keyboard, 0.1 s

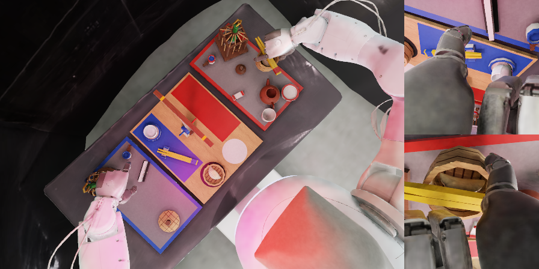R 267 921 395, 0 98 21, 100 0 -1, 82, tips -59 -49 200, -60 -149 200, -25 -78 96, -5 -80 91, 13 -87 81. L -260 859 -85, 0 100 0, -30 0 95, 61, tips -54 60 199, -53 132 199, -27 76 99, -5 79 94, 13 84 84. Camera 1010, 0 100 9, 100 0 0

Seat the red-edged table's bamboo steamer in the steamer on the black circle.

R> a2 r9 s3 e2 x43 L> z2
